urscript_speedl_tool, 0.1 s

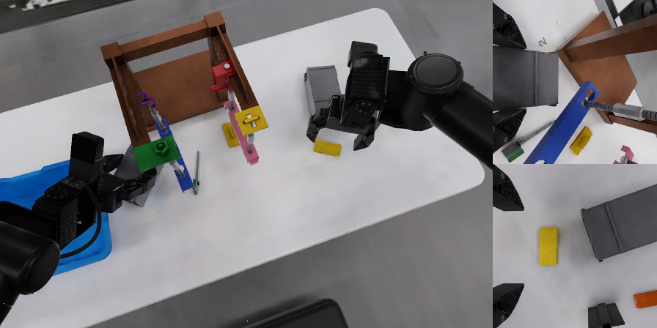R 200 733 328, 2 100 1, 98 -1 -22, 87. L -241 726 269, 24 72 65, 94 0 -35, 72. Camera 817, 0 94 35, 100 0 0

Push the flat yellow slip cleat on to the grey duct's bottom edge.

speedl(in_tool([0.000, 0.000, 0.000, 0.00, 0.00, 0.00]), a=5) # right
rq_move(43) # right
speedl(in_tool([-0.077, 0.102, -0.073, -0.38, -0.06, 0.45]), a=5) # left
rq_move(180) # left
